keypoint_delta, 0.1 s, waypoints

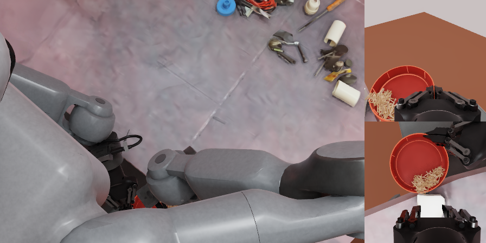R -5 1234 93, 4 100 4, -61 -1 80, 46. L -118 1265 -3, 28 58 -77, -95 4 -31, 4. Camera 1250, 0 98 19, 100 0 0

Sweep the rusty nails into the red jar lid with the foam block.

R552480493469500528523500460 L501500500502501501494501498
